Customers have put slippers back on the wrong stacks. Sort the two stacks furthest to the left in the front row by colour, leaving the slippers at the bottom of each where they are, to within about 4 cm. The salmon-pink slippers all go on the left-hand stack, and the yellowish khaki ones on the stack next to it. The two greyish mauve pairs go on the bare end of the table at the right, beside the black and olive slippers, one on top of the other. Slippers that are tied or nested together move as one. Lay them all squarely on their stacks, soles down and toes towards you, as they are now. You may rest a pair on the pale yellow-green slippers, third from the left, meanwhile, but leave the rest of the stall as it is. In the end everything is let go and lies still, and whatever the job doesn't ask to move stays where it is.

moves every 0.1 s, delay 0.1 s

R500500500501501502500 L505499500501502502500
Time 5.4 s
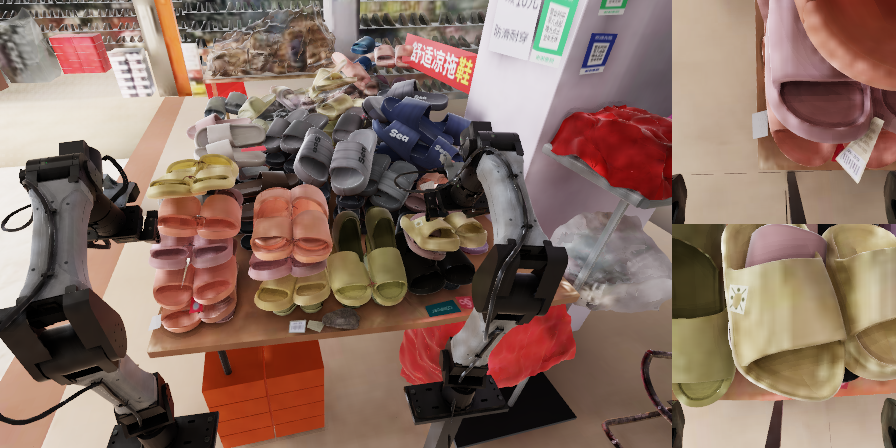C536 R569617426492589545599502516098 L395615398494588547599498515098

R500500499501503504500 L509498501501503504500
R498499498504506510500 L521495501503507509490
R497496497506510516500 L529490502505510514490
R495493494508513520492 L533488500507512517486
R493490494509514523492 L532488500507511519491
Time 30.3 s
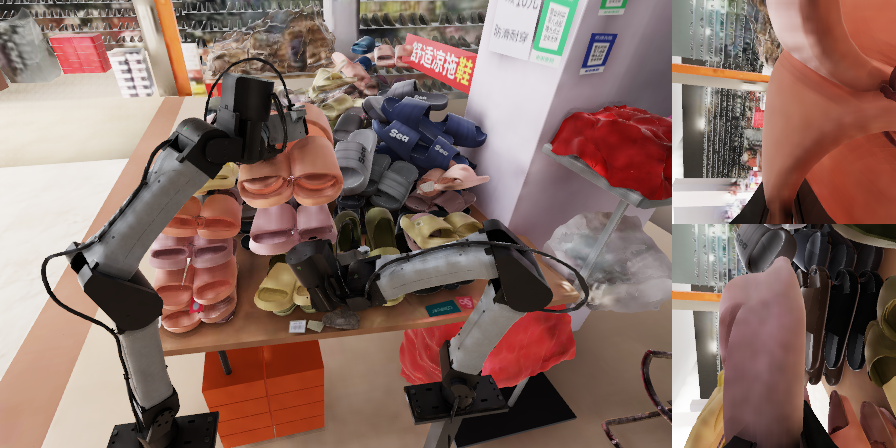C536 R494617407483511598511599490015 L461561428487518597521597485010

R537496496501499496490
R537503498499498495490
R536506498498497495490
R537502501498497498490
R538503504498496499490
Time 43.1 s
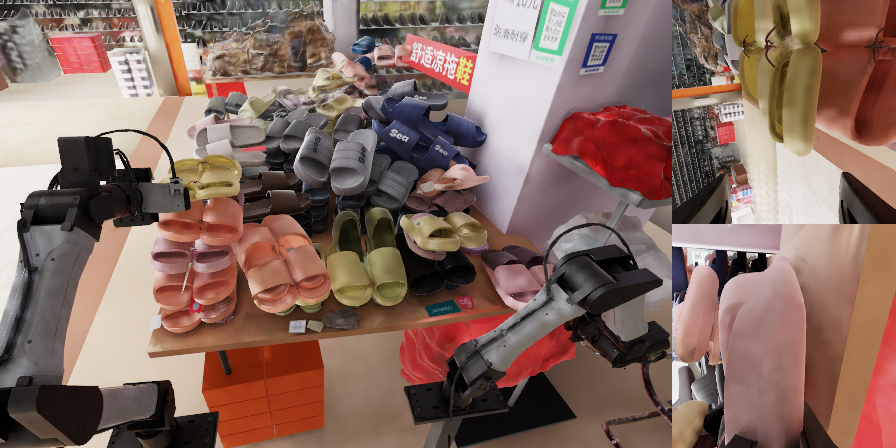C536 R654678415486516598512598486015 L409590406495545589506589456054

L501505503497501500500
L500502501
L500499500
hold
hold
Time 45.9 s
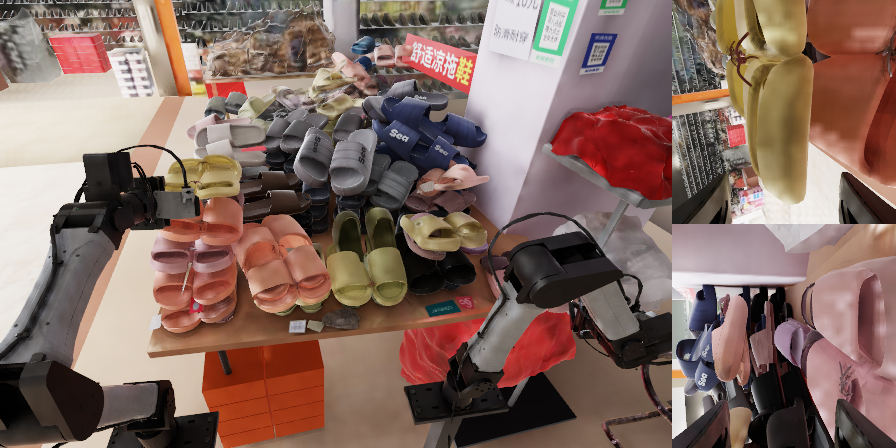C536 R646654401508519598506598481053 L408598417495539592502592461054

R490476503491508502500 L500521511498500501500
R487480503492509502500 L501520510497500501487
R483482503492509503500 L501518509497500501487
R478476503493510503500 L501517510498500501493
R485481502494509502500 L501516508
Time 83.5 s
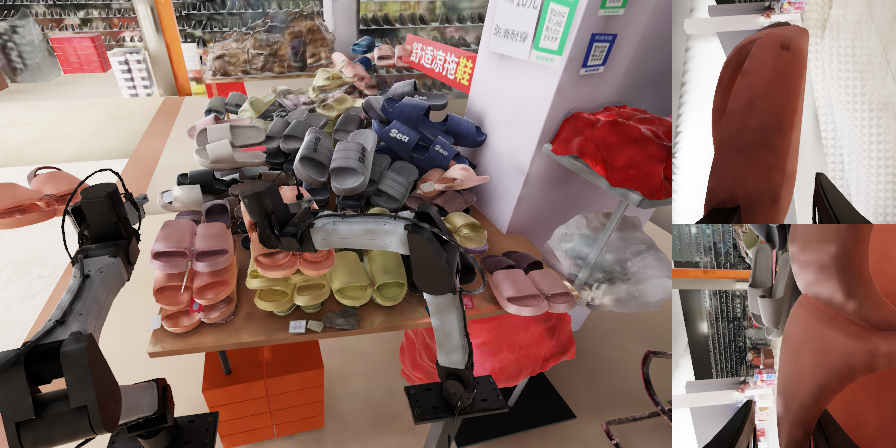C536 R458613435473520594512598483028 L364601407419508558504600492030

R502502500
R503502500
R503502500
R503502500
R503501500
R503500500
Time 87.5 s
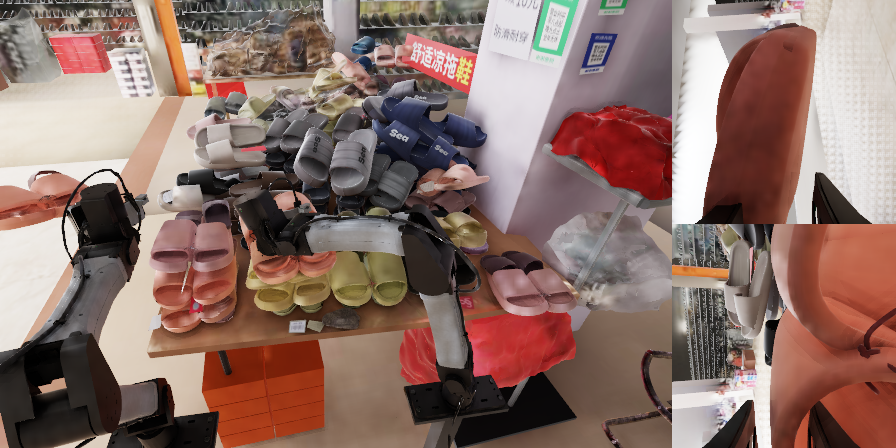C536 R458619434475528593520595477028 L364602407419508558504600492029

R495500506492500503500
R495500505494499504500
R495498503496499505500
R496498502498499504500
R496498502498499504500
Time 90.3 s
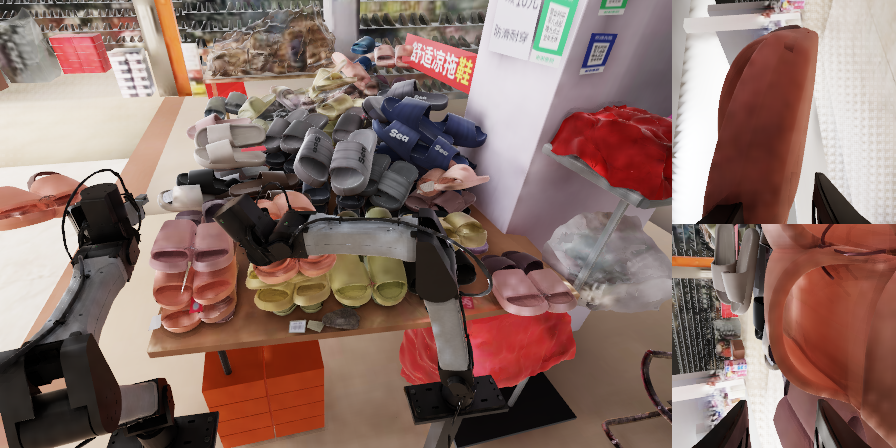C536 R455615415471533590519594472038 L364602407419508558504600492029

R482495472506500502500
R476502471507500502500
R475505472507500502500
R480505476506501501500
R480510478506502500508
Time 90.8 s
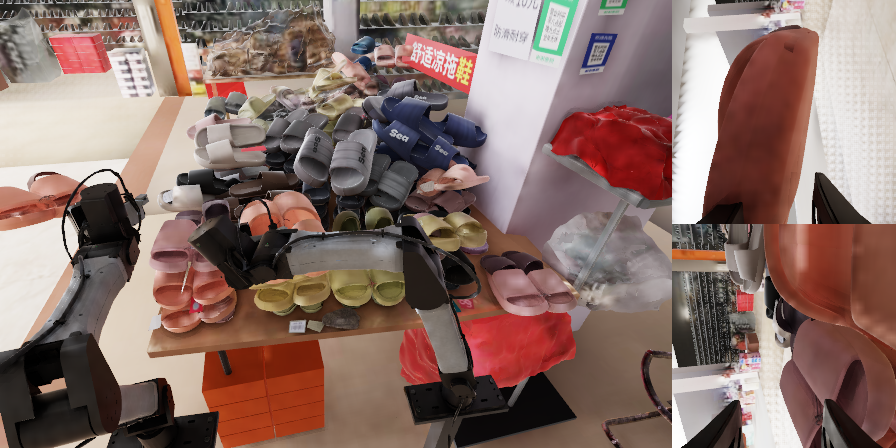C536 R445617404467526591516596478041 L364602407419508558504600492029

R478513479507503502508
R482512483506503501500
R484521485506504499500
R484523488506505501500
R487521490506505501500
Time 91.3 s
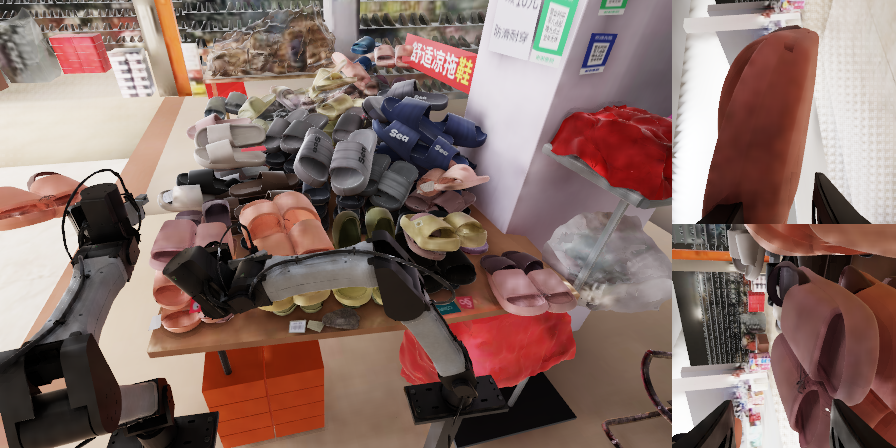C536 R435625399469519593511598483048 L364602407419508558504600492029

R488526490505505499505
R489524491505506500505
R489522492505506501500
R492520493504505501500
R494515493503504501500
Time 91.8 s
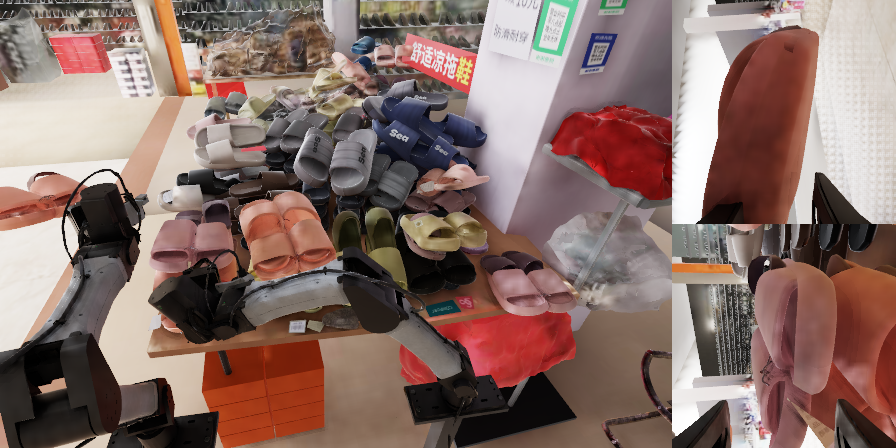C536 R429637398474515595510599487053 L364602407419508558504600492029

R496510493503504501500
R496507493503503502500
R496507492503503502500
R497508492502502501500
R497508492
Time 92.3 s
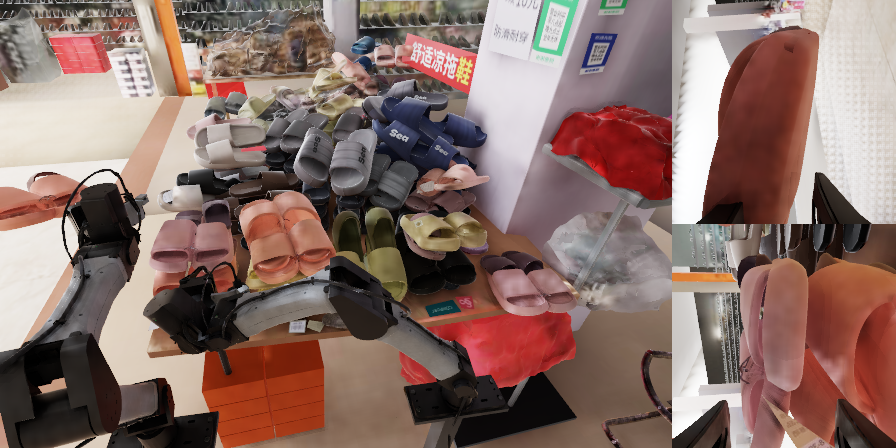C536 R427641398477513597508599489053 L364602407419508558504600492029

R497507492502502501500
R497505492502502501500
R498504493
R500502493
R501500493
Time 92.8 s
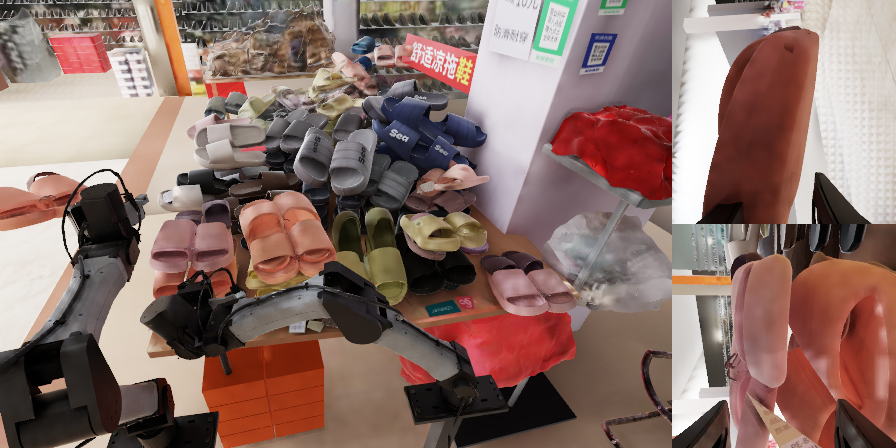C536 R426643398479512597508599490053 L364602407419508558504600492029

R500500493
R500500493
R500499493
R500500494
R500501496
hold
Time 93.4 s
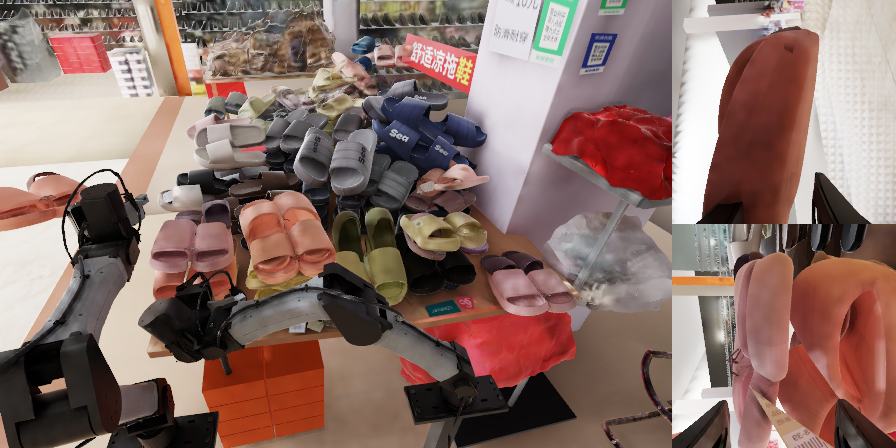C536 R426643396479511597507599491053 L364602407419508558504600492029

hold
hold
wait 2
R500499510500501501500
R499499519499502501500
R499499525498501499500
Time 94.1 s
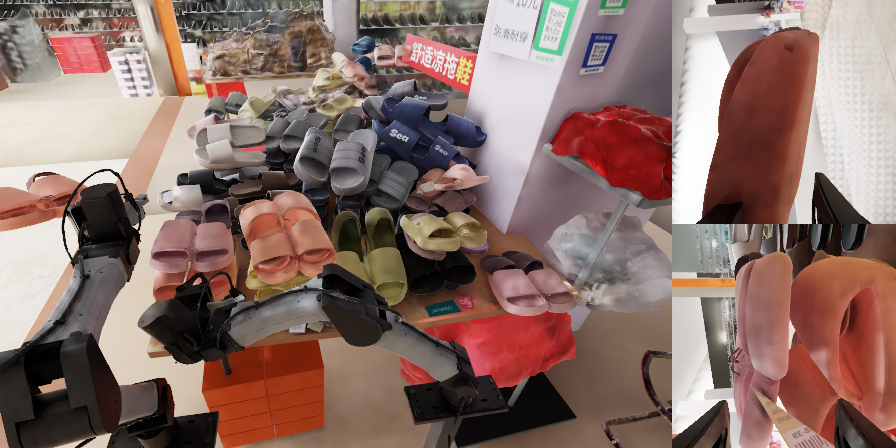C536 R425642396479510597505599491053 L364602407419508558504600492029

R499501532497500498500
R498502532497499498500
R497503529497498498500
R495504524498497497500
R495504521499497497500
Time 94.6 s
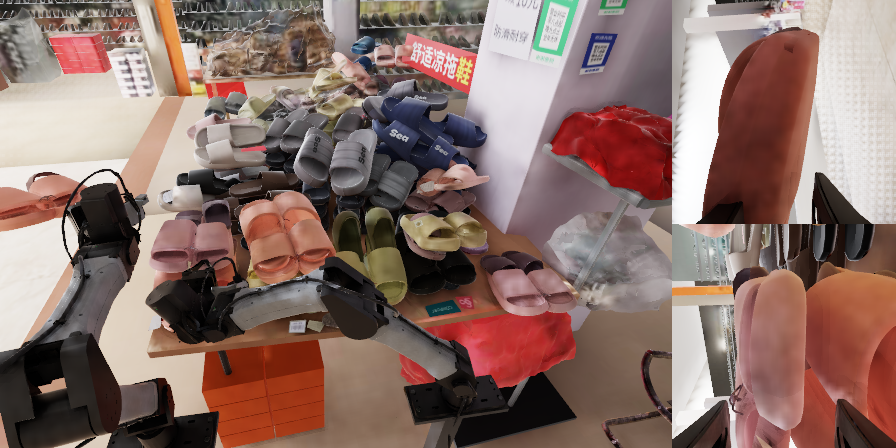C536 R426642407481512597503599488053 L364602407419508558504600492029

R496505515499497496500
R497505514499498496492
R497505514499498496492
R497505515499498497500
R498504516499498497495
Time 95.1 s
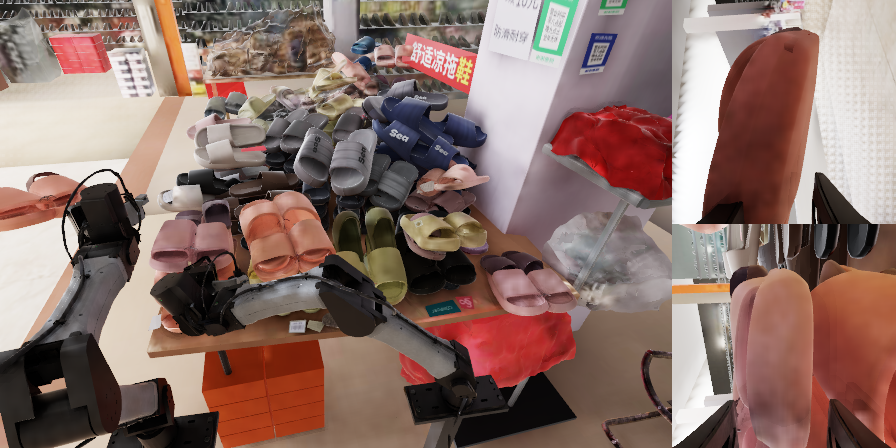C536 R425642410480512597504599488046 L364602407419508558504600492029

R498504518499498497495
R499504519
R499503519
R500503519
R500503518
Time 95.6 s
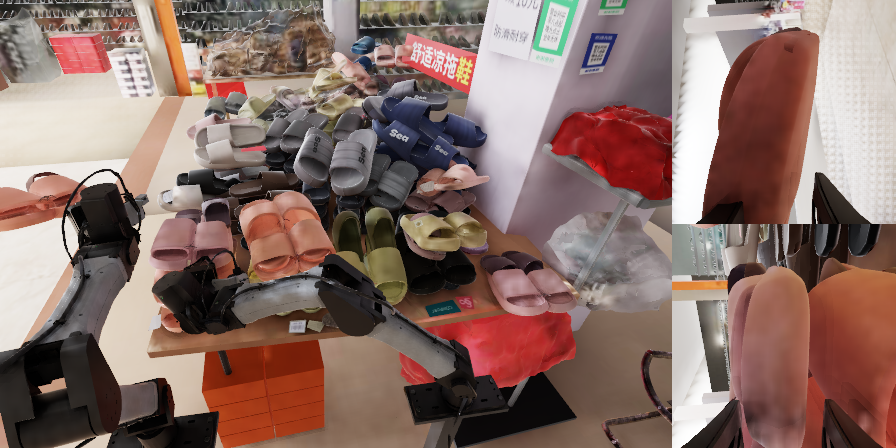C536 R424642411479513597505599488041 L364602407419508558504600492029

R500503517
R500503516499500498460
R501503516499500498460
R501503516499500498484
R502503515499500499489
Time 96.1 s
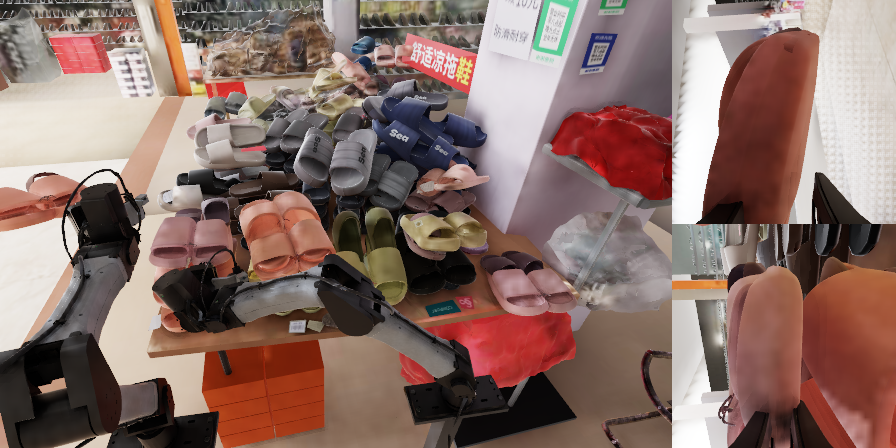C536 R424643412479513597505599488012 L364602407419508558504600492029

R502502514499500499489
R502503513500500499489
R502503512
R503503512
R503505509
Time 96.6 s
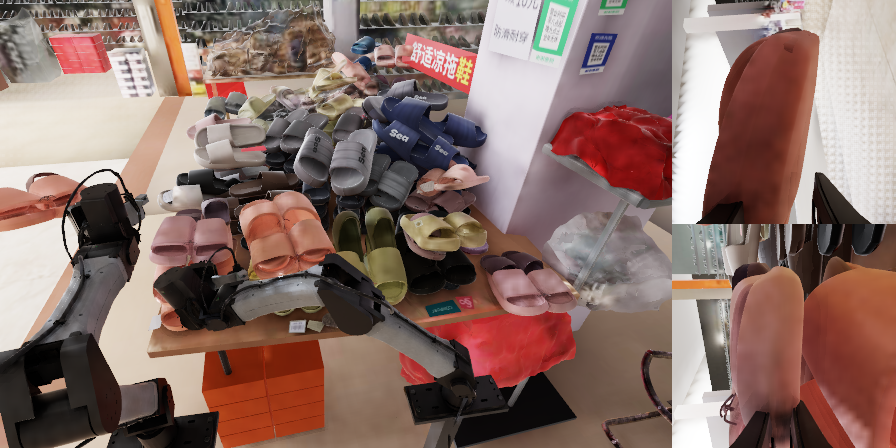C536 R424642413479512597505599488012 L364602407419508558504600492029

R503505509
R503505508
R503505508
R503505508
R503505508
R503505508
R503506508
R503506508
R503506508
R503506508
R502503504499501498514
R502501500500501498509
R503500499500501498528
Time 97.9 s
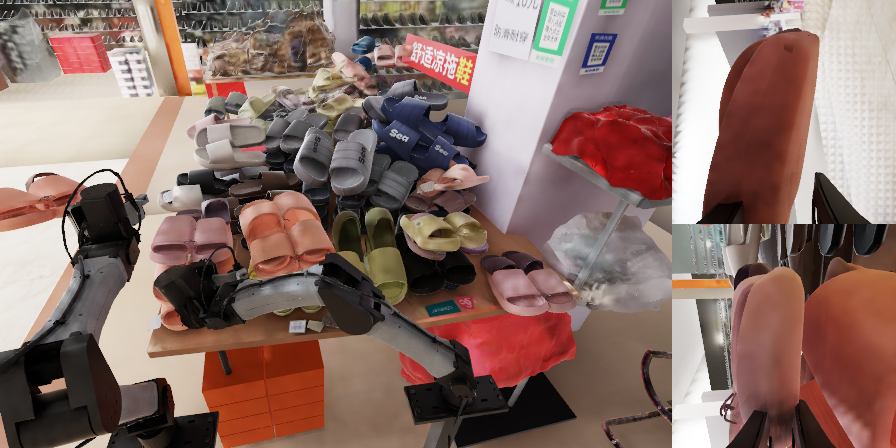C536 R423642414479513597507599488022 L364602407419508558504600492029

R504500497499502497520
R504503497499502497511
R504503498
R503502497
R503502497
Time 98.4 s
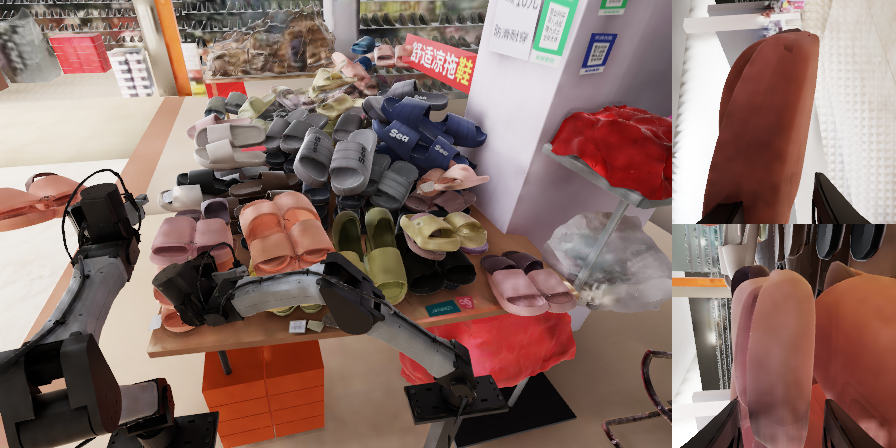C536 R424641414479515597509599487042 L364602407419508558504600492029

R503502497
R503502497
R503502497
R502502497
R502501497
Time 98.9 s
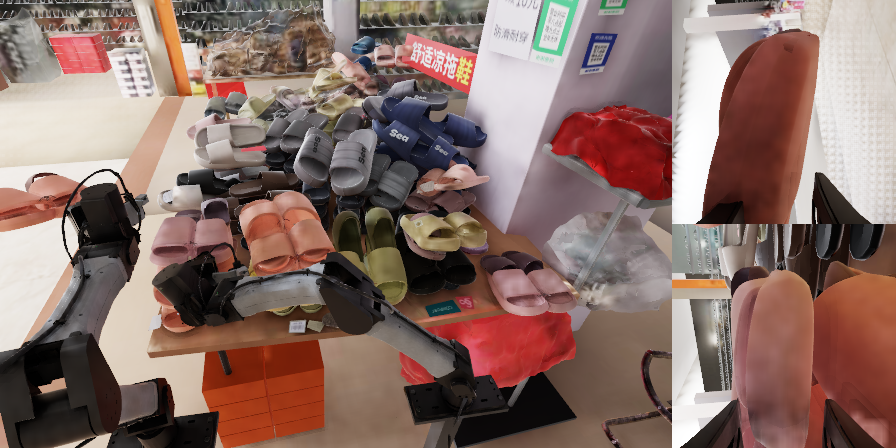C536 R424641414480515597508599487042 L364602407419508558504600492029

R502501497
R502501498
R501501498
R500502498
R500502498
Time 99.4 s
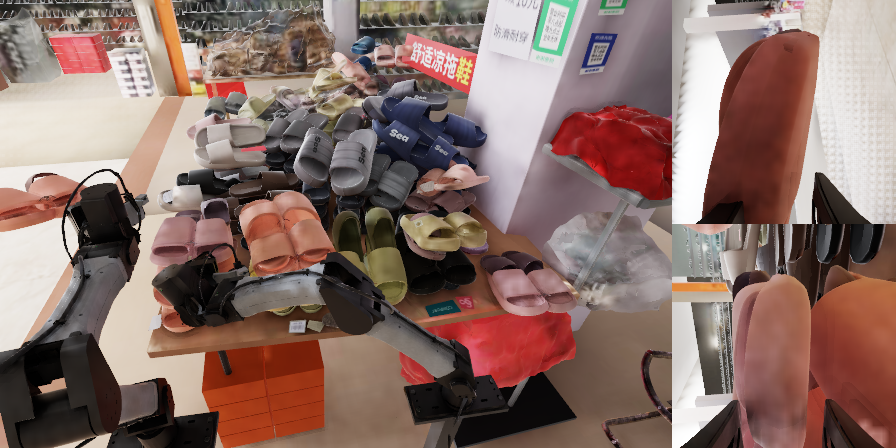C536 R425641414481514597508599487042 L364602407419508558504600492029

R499502498
R499502498
R499501498
R499501498
R498501502
R498501506500500499500
R497502509
R496501512
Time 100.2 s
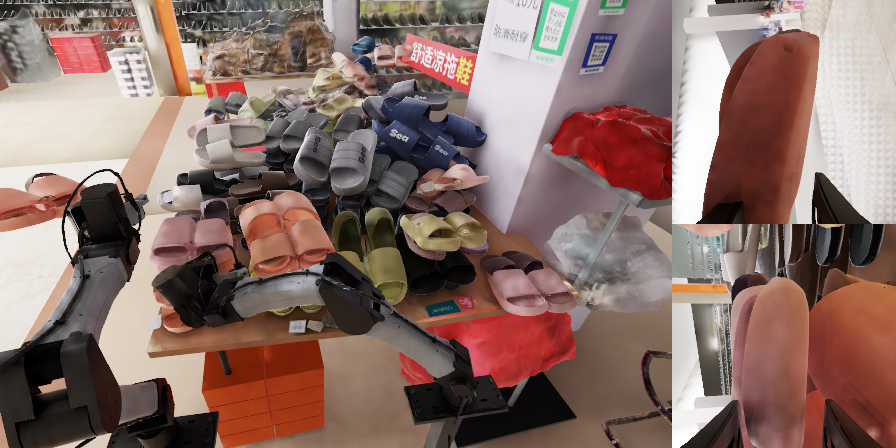C536 R425642414482514597509599488042 L364602407419508558504600492029

R496500513
R495500516
R494500518
R494501519
R494501520498498502500
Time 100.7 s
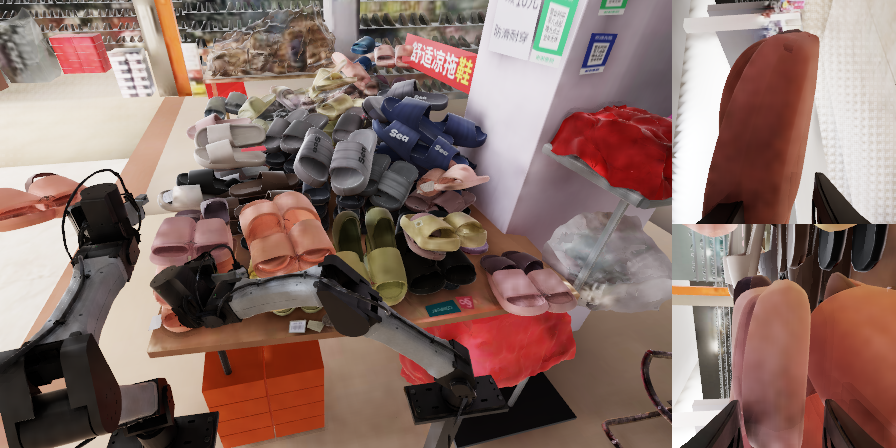C536 R425642414484512598510599489042 L364602407419508558504600492029

R495501521498498502500
R495500520498498502500
R496500518498498502500
R495502512498498501500
R495502507499497501500
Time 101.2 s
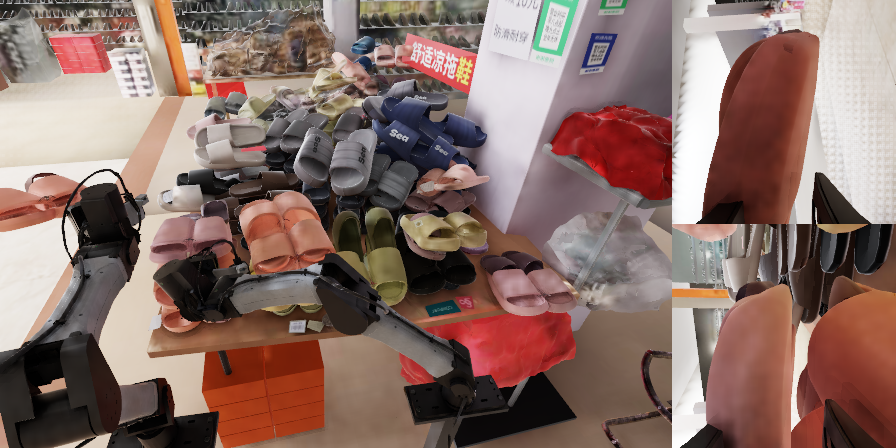C536 R424642418484513598509599488042 L364602407419508558504600492029

R495501506499497501500
R496501505
R497502502
R498501501
hold
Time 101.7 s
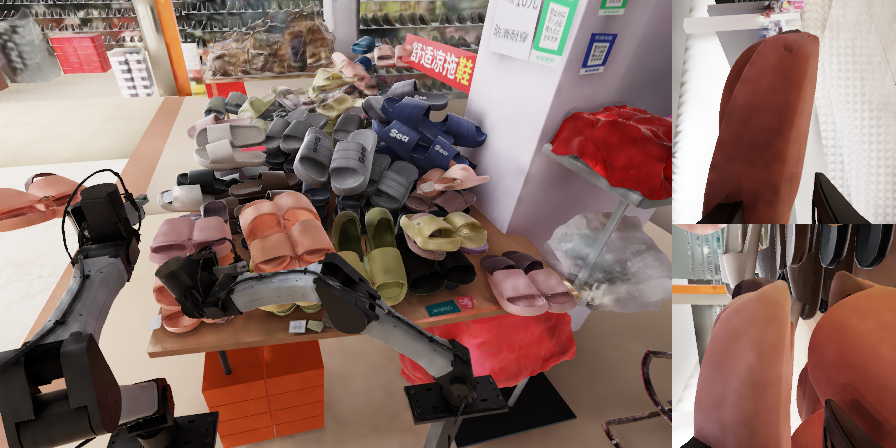C536 R423642420482514597509599487042 L364602407419508558504600492029

hold
hold
R500500499500500500460
R500500499500500500460
R500499499500500501473
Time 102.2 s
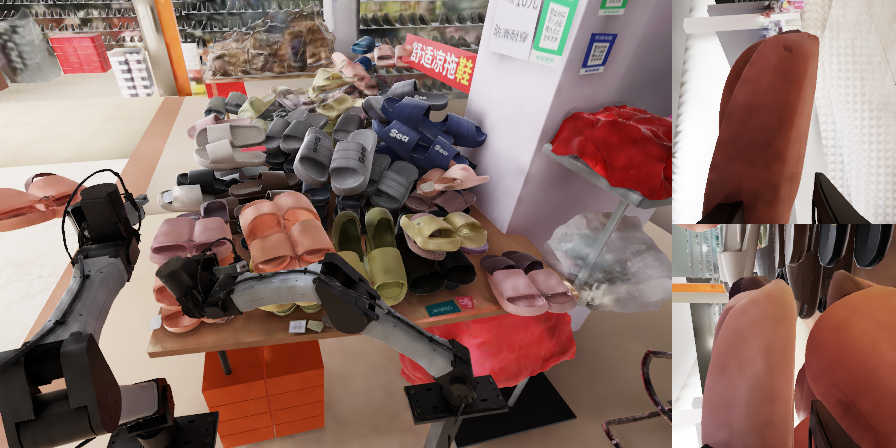C536 R423642420482514597509599487026 L364602407419508558504600492029

R500499499500500501475
R500499499500500501476
R500498499500500501476
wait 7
R500496498 L497500497500499500490
R500494497501500500490 L494499494500498500490
R500486494503499500490 L484498485500493500490
R500479490505498500490 L476497477500490500490
R502471488506498499490 L470496470500487500490
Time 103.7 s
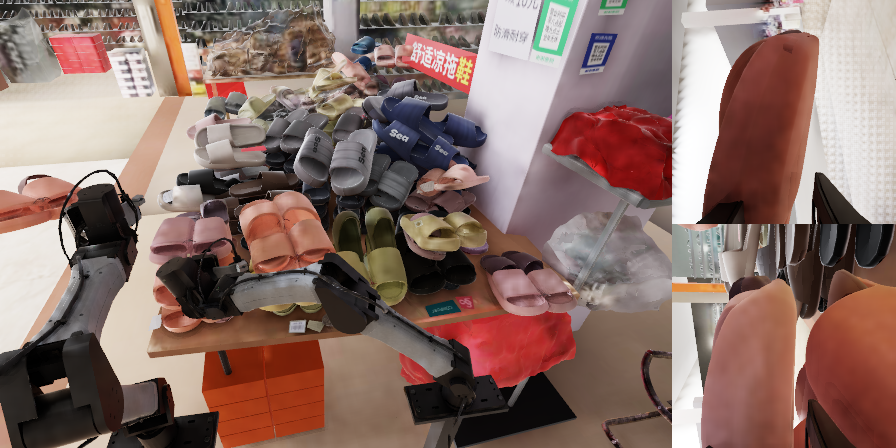C536 R423642420481512597508599489025 L360602404416508553504600491029

R503461486507498498490 L468494467501486500490
R504456484507498498490 L473493471501488500490
R506445481507497498490 L473492472501488501490
R507435478506496499490 L473489471502487501490
R507432477505496501490 L476489475502489501490
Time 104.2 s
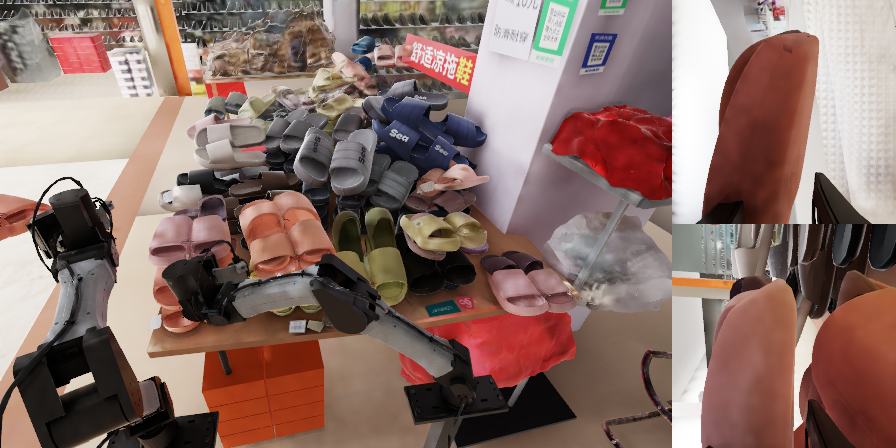C536 R423641419481508598514599495025 L347602391407509536507599491029

R508422477505495504490 L481488481502492501490
R509426481504496507490 L489488491502496501490
R511429487503498509490 L494488498
R515419489503499511490 L493488497502498501490
R517421491503500513490 L493488498
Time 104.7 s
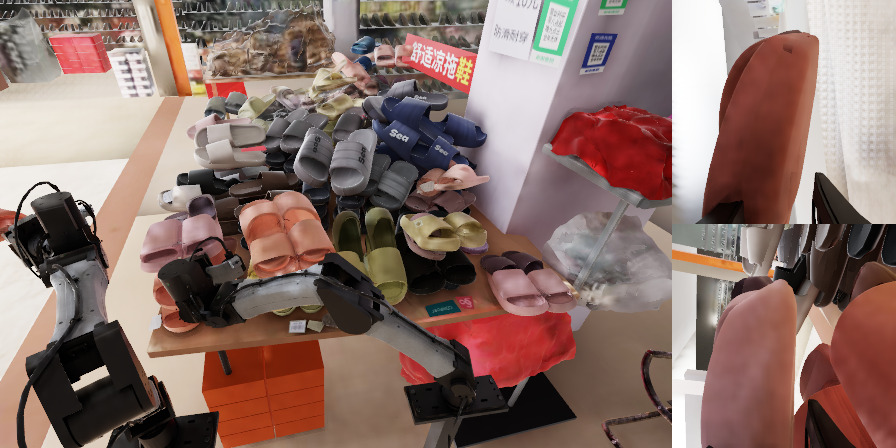C536 R421637415475508596524597498025 L343602386405509529507599492029

R516421492503501515490 L494489498
R516425492502501516490 L496489501
R516430492502501516490 L497490501
R515430492502502516490 L497489501
R515430492502502517490 L497489501
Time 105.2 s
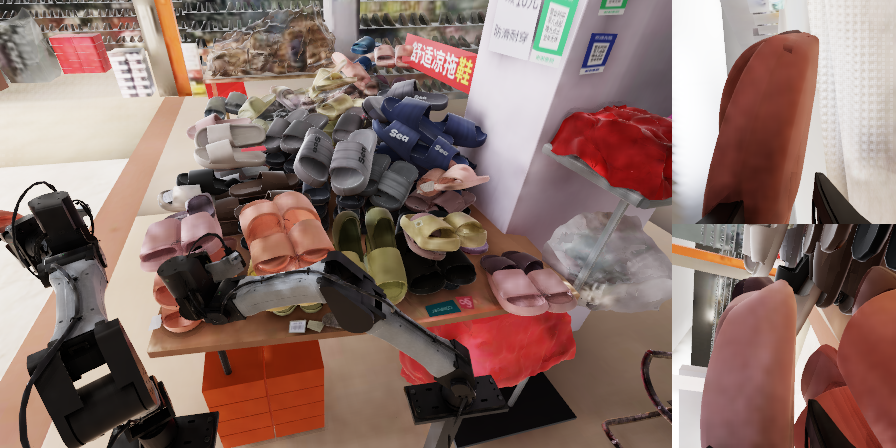C536 R421634415474508596526597499025 L342602385404509528507599492029

R515430493502502516490 L497491500
R517423493502501514490 L498495499
R517421493502499512490 L498499500
R515435495502499508490
R518440495502499507490
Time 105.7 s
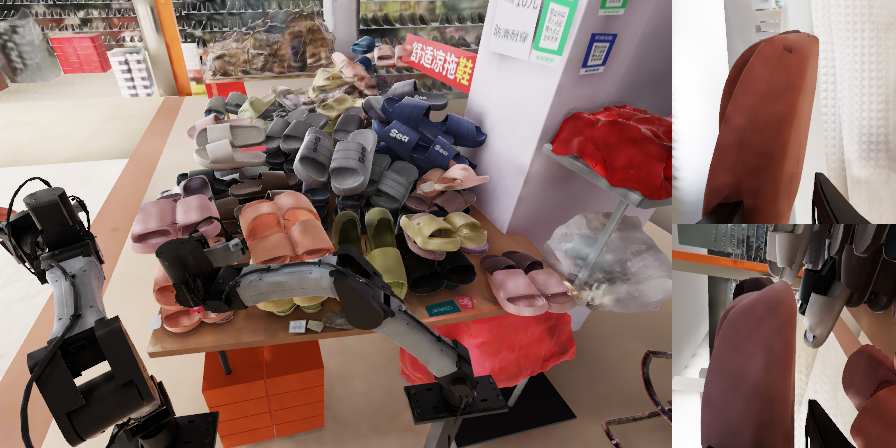C536 R424617412473504596516599501025 L341599385404508526507600493029

R521444494502498504490
R531449496502499503490
R540453497502499503490
R533466499502499503490
R534478501
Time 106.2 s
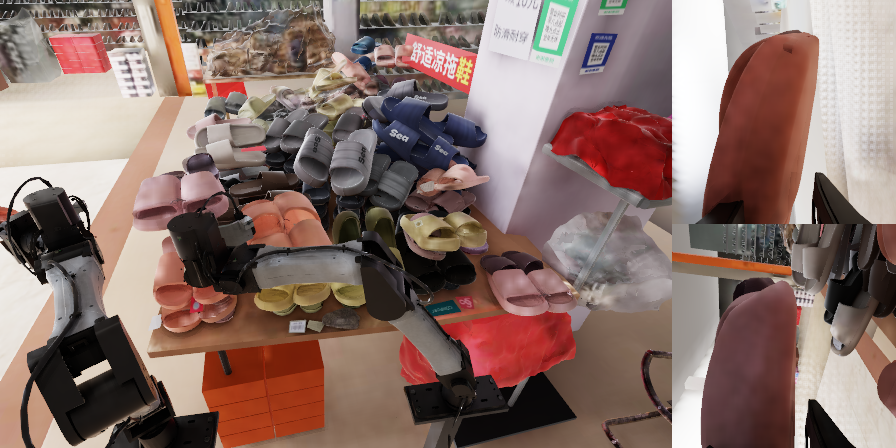C536 R434601410473500596512599503025 L341600385404508528507600493029

R537490503501500499490
R538496504501501497490
R541492505
R546489507501501500490
R546487508501502501490
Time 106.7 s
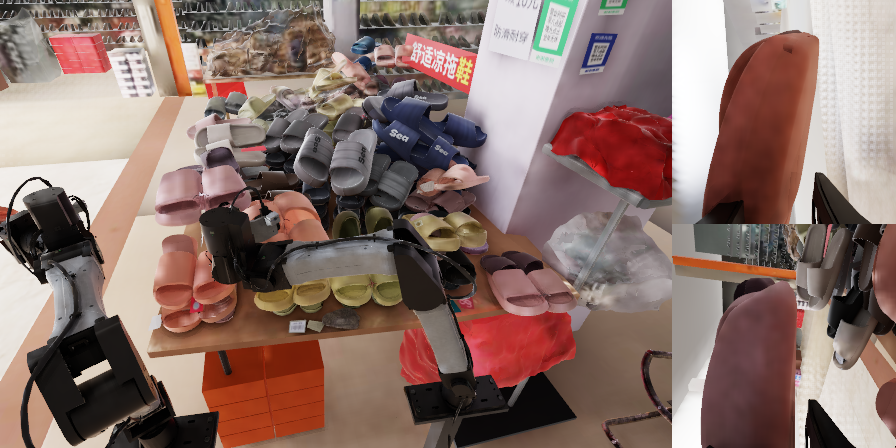C536 R448600409473500596514599504025 L341599385404508528507600493029

R546487509
R546490507501502501490
R542494507
R542496507501501499490
R543497507501501499490
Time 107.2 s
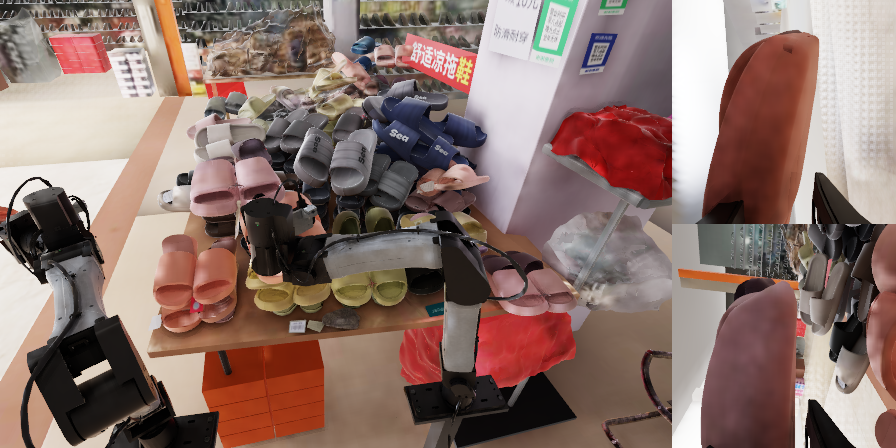C536 R466596411477499597512599504025 L341599385404508528507600493029

R540498507
R540498507501501499490
R540500507
R538502507
R538503508501499499490
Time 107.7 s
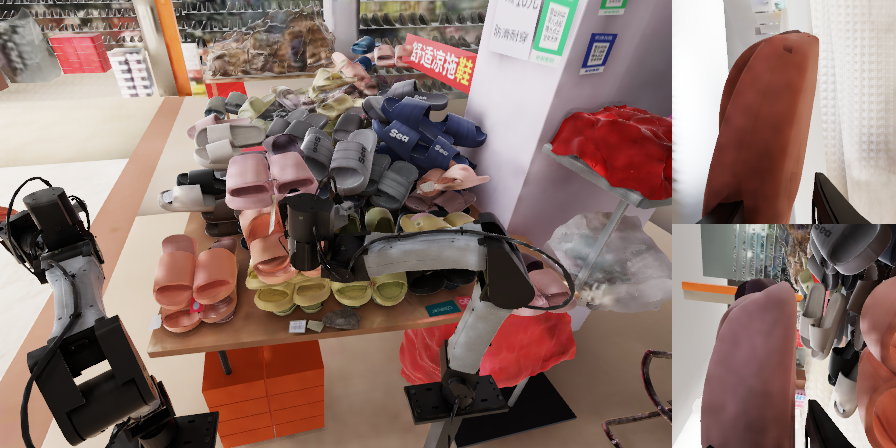C536 R485594413482498598511599505025 L341599385404508528507600493029

R537505508
R534508508501498497490
R533509508500497496490
R532511509500496496490
R530511509500496497490
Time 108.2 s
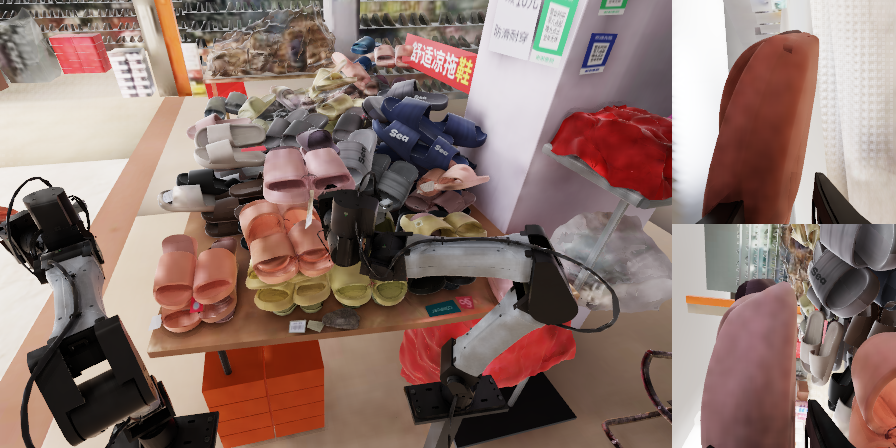C536 R504594416486497599512599505025 L341599385404508528507600493029

R530511509500495498490
R530512508500495497490
R528513508500494498490
R528512508500494498490
R528512509499494498490
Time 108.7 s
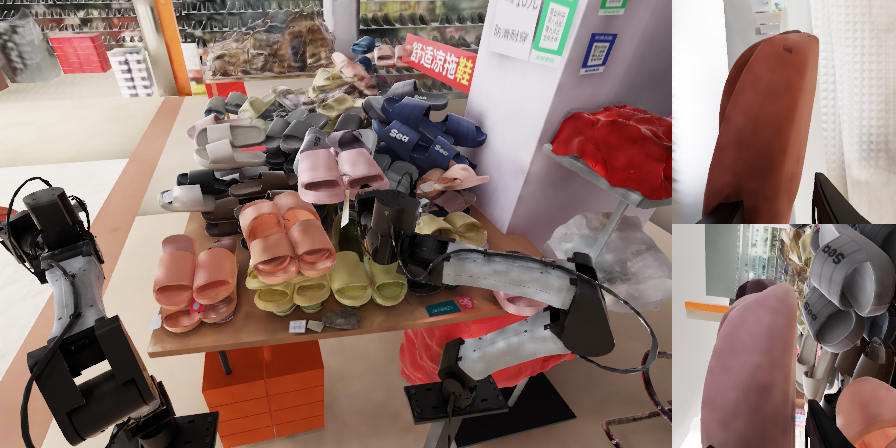C536 R522595419488496599513599505025 L341599385404508528507600493029

R526512509499494498490
R525512509499493500490
R525512509499493500490
R523512508499492500490
R518511507499491500490
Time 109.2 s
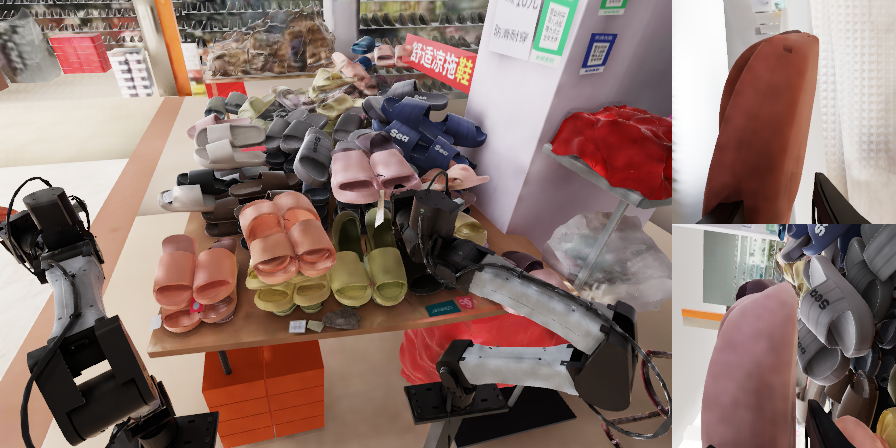C536 R541597422492497600514599504025 L341599385404508528507600493029

R511510506499490500490
R505510506499490500490
R500510506499490500490
R498510505498491500490
R498510505498492501490
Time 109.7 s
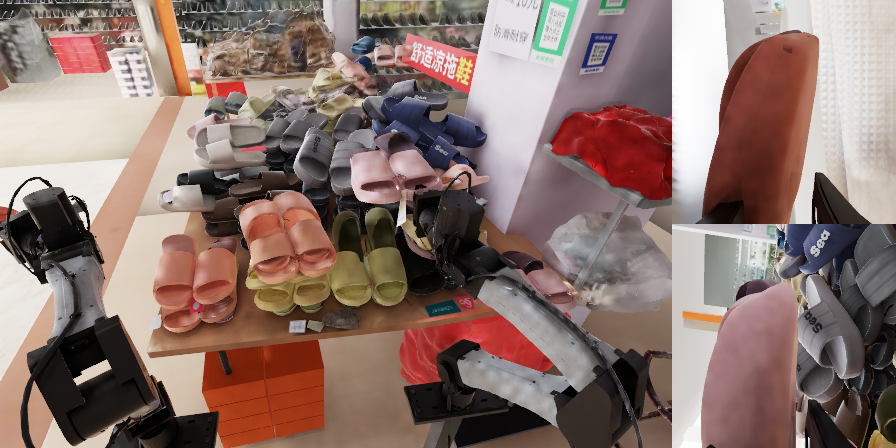C536 R550599424490497599515599505025 L341599385404508528507600493029

R498509504498492501490
R498507504499493501490
R498507503499494501490
R499507503499494501490
R500507504499495501490
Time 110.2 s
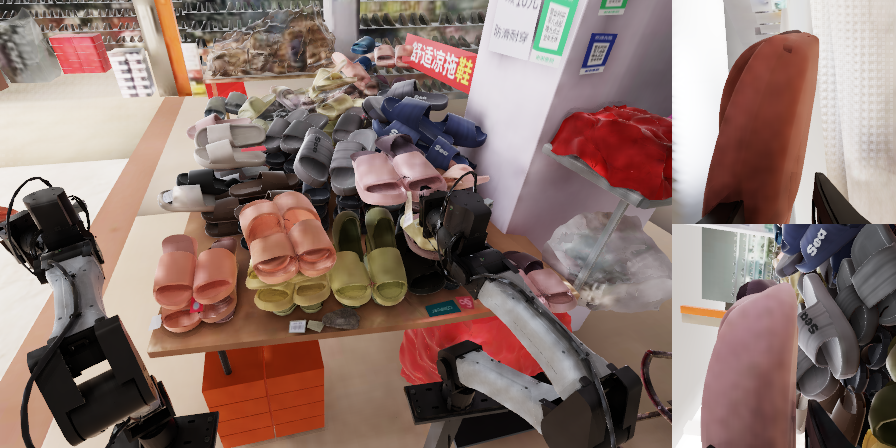C536 R553600425488497599515599505025 L341599385404508528507600493029

R497506503499495501490
R494506503498495501490
R493506503498495501490
R494506503499496502490
R496504503499497502490
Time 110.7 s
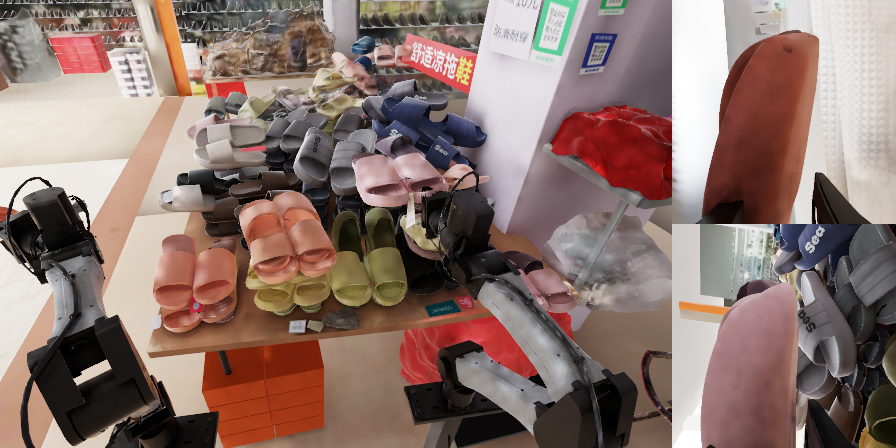C536 R554600425486498599515599504025 L341599385404508528507600493029

R496504503499497502490
R496504503
R497504502
R498503502
R499502502
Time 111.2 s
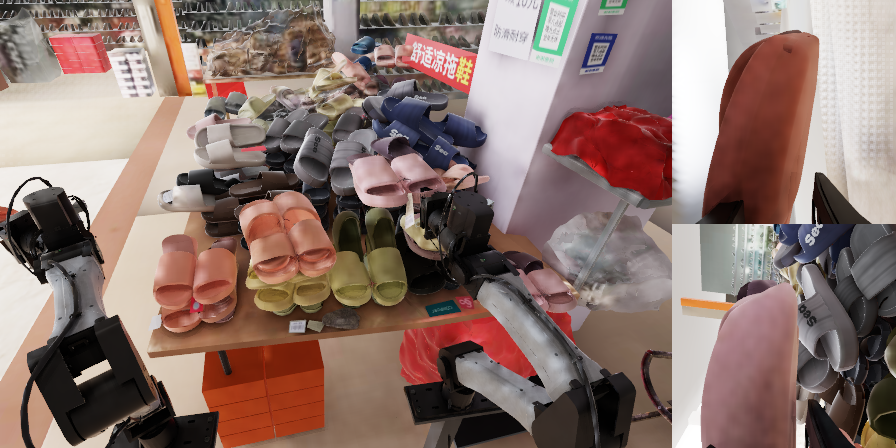C536 R553601425483498599513599504025 L341599385404508528507600493029

hold
hold
hold
hold
R506500500 L505501502500501501490
R510501501 L509502504499503501490
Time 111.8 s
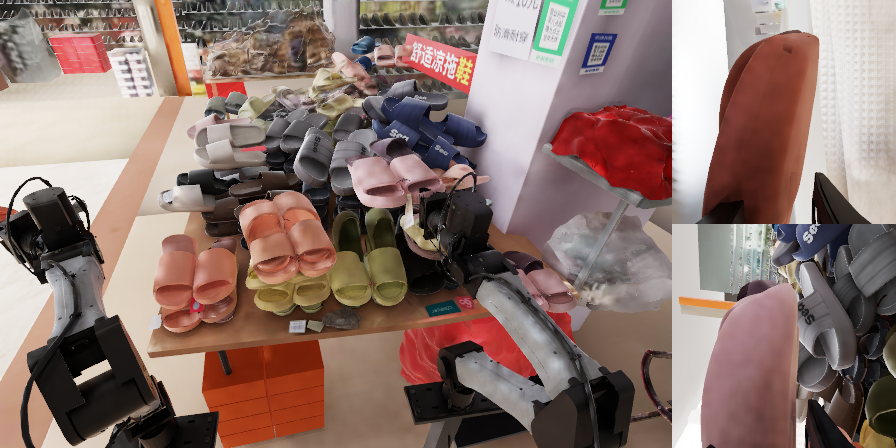C536 R553601426483499599513599504025 L341599385404508528506600494029

R523502501500501500490 L521506510499507502490
R531503501 L532511514497511502490
R535502499501499500490 L541516517496514503490
R531502498501495500490 L541523517494514503490
R525501497501492500490 L538527517492513503490
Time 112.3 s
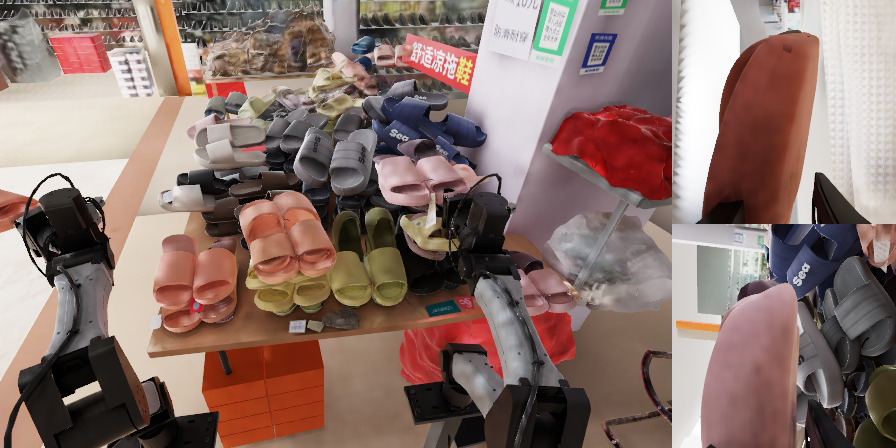C536 R572603427495499600512599502025 L353597391409502541501600498029

R522502498500490500490 L537529517491513502490
R522507500499490500490 L538528516491513503490
R523510500498490501490 L538526516492513503490
R524511500497491501490 L539526514493513504490
R527511500496492502490 L539528513493513504490
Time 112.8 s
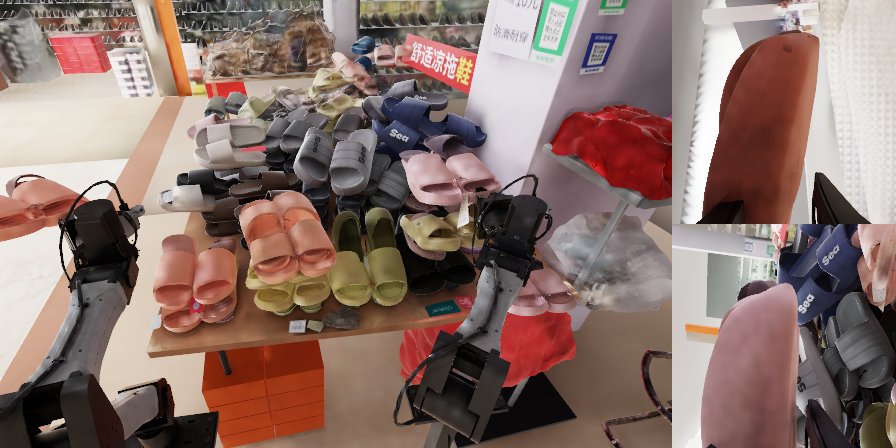C536 R588602427494495600513599506025 L368601399419499559496600496029

R528510500497493502490 L538530512492513504490
R530507499497494502490 L538531511492513504490
R531504498498495502490 L539531510492513504490
R532502498498495501490 L539531508492513504490
R534496498499496500490 L539531506493514503490
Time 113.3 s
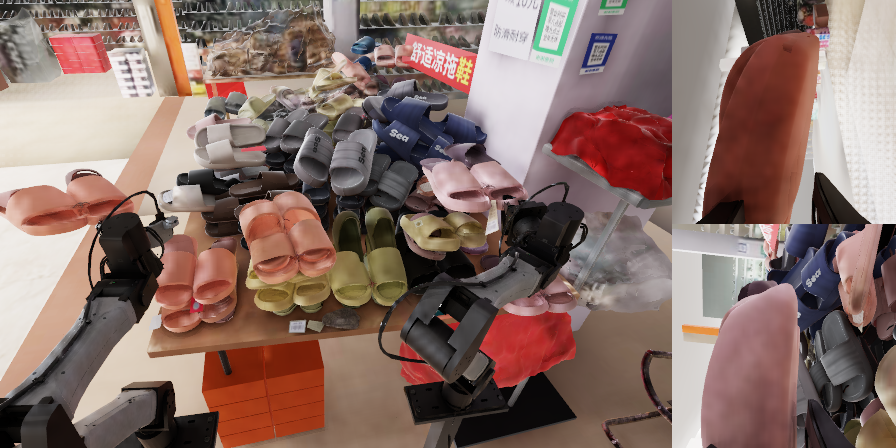C536 R605607426493498600511599503025 L385606404433497574491600496029

R535494498500497500490 L539532504493514503490
R536494498 L539533504494514503490
R537496498 L540533503494514504490
R539498499498498502490 L540535501493514504490
R539498499 L540536500493514504490
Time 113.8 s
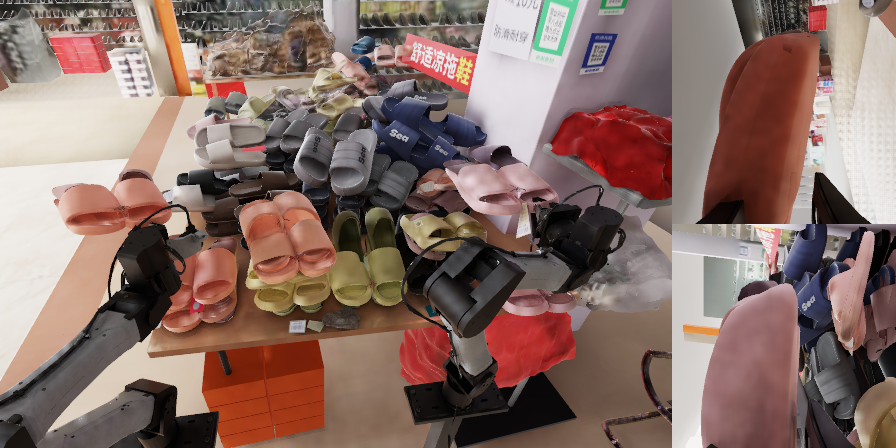C536 R622608425492497600511599504025 L402611405450496587489599498029

R540498498499500501490 L538536499494514504490
R541499498 L536538499494513504490
R540500498 L533538499494512504490
R539506497499501502490 L530544499494511505490
R539512494499502503490 L527548499494510505490
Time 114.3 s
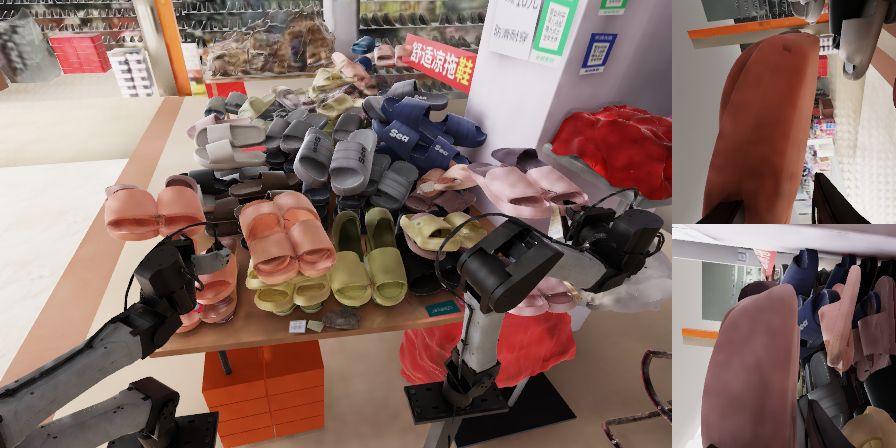C536 R639609423493497600512599503025 L416617405467495594490599502029

R531511495499501503490 L520547499493507506490
R527519493498502504490 L515550499492505506490
R524524491498502504490 L512553499493504506490
R519522492499502503490 L510550499493504506490
R516529490499503503490 L507544498492503507490
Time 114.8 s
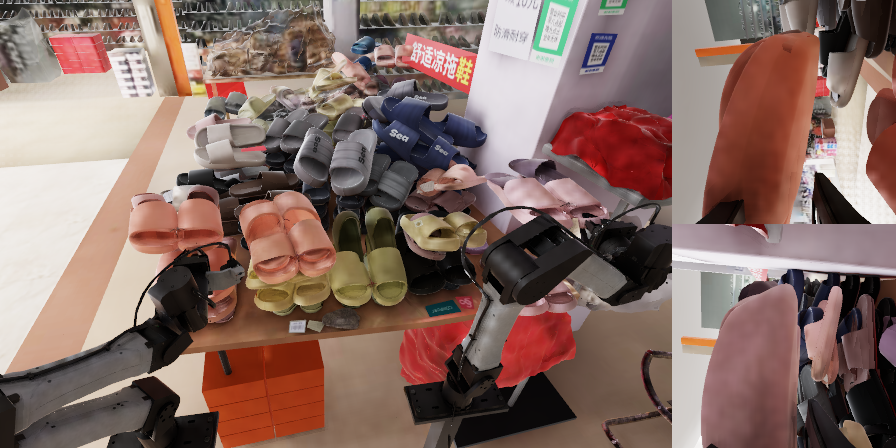C536 R649616419496498600512599502025 L422629406474495596490599503029

R511538489498503505490 L505537497493502506490
R508547488497503509490 L504532497494502506490
R507553489497504509490 L503530497493502506490
R506553490498504507490 L502528496493502506490
R504552491498503507490 L502524496494502506490
